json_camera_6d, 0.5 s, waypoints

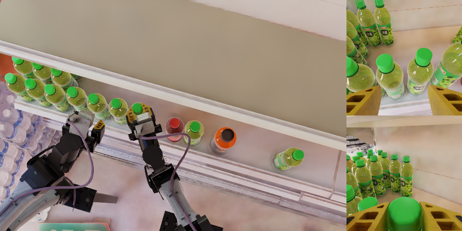R -110 -21 1288, -32 -92 21, 95 -31 7, 30. L -249 14 1272, 33 -67 66, 92 37 -8, 50. Camera 1495, 0 -22 -98
{"right": {"position": [-0.110, -0.021, 1.288], "rotation": [-0.005, -0.225, -0.974, 0.947, -0.314, 0.068], "gripper": 0.030}, "left": {"position": [-0.249, 0.014, 1.272], "rotation": [0.190, -0.641, -0.744, 0.924, 0.372, -0.085], "gripper": 0.050}}

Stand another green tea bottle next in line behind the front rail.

{"right": {"position": [-0.112, -0.016, 1.320], "rotation": [0.003, -0.211, -0.978, 0.947, -0.314, 0.070], "gripper": 0.000}, "left": {"position": [-0.249, 0.014, 1.272], "rotation": [0.190, -0.641, -0.744, 0.924, 0.372, -0.085], "gripper": 0.050}}
